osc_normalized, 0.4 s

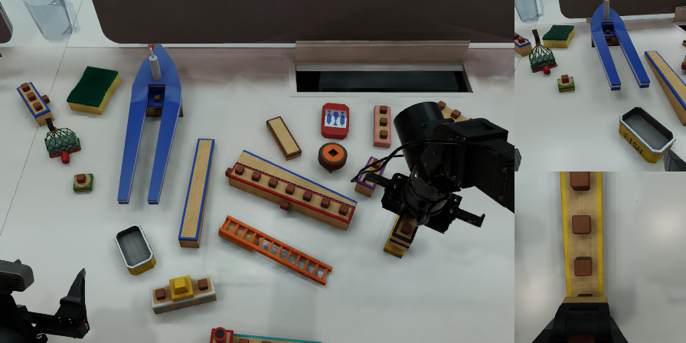R 378 -242 64, 21 -11 -97, -45 -89 1, 31. L 240 278 122, 95 -11 -28, -11 -99 0, 89. Camera -3 -8 719, 57 2 -82, 3 -100 0

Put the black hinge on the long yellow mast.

[0.020, 0.000, -0.022, 0.007, -0.033, 0.016, 1.00, 0.000, 0.000, 0.000, 0.000, 0.000, 0.000, -1.00]
